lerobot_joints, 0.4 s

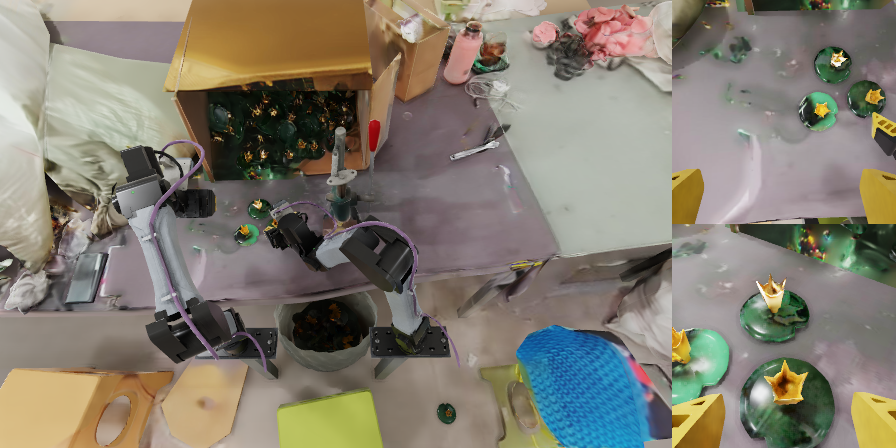R joints 52 112 51 31 14 8, 335 132 69, 71 51 -49, 58 -81 0, 61. L joints 24 72 84 -73 12 21, 269 312 285, 52 0 -85, 1 -100 0, 76. Camera -192 -19 1002, 49 -2 -87, -1 -100 1
{"right_j1.pos": 51.8, "right_j2.pos": 112.2, "right_j3.pos": 50.7, "right_j4.pos": 31.0, "right_j5.pos": 14.1, "right_j6.pos": 8.0, "right_grip.pos": 65, "left_j1.pos": 24.4, "left_j2.pos": 72.3, "left_j3.pos": 84.1, "left_j4.pos": -73.0, "left_j5.pos": 12.2, "left_j6.pos": 20.8, "left_grip.pos": 81}

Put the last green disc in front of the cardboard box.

{"right_j1.pos": 53.2, "right_j2.pos": 104.5, "right_j3.pos": 46.4, "right_j4.pos": 26.7, "right_j5.pos": 15.8, "right_j6.pos": 9.0, "right_grip.pos": 68, "left_j1.pos": 24.4, "left_j2.pos": 72.3, "left_j3.pos": 84.1, "left_j4.pos": -73.0, "left_j5.pos": 12.2, "left_j6.pos": 20.8, "left_grip.pos": 81}
